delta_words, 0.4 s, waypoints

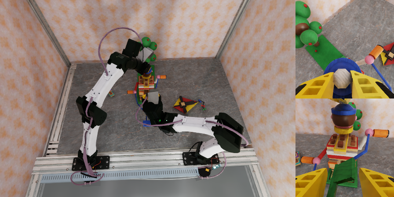R 17 751 474, -15 25 96, 99 -1 15, 46. L -9 676 619, 47 72 51, 74 0 -67, 22. Camera 956, 0 85 52, 100 0 0

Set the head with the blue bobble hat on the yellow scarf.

R right 0 tipaway 0 close 1 L left 1 down 3 near 5 tipnear 1 close 22
